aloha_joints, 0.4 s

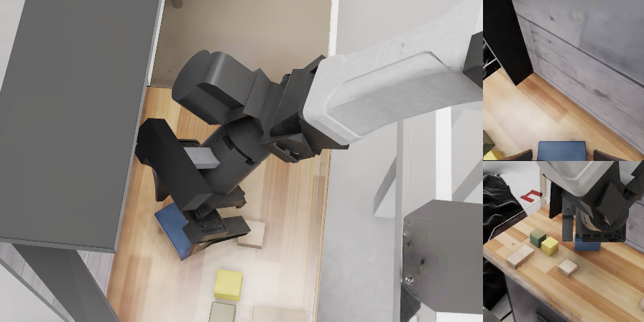R joints -13 109 54 3 -37 -39, 415 -14 40, 61 47 -63, 62 -78 2, 73. Camera 318 249 831, 4 -40 -92, -99 -11 0
[-0.226, 1.908, 0.940, 0.059, -0.641, -0.678, 0.98]

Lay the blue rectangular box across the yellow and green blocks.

[-0.221, 1.955, 0.941, 0.082, -0.636, -0.675, 1.00]
